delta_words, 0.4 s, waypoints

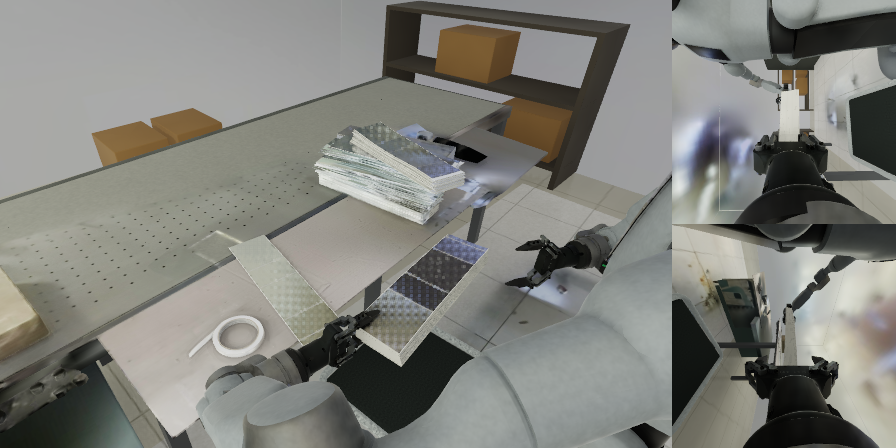R 406 629 732, -96 0 -27, 0 -100 0, 102. L 76 612 557, 80 1 60, -1 100 -1, 38. Camera 688, 0 57 82, 100 0 0

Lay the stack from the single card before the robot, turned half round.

R left 15 up 1 away 3 ccw 4 open 1 L left 2 up 13 away 5 tipaway 1 ccw 1 tipright 1 close 38
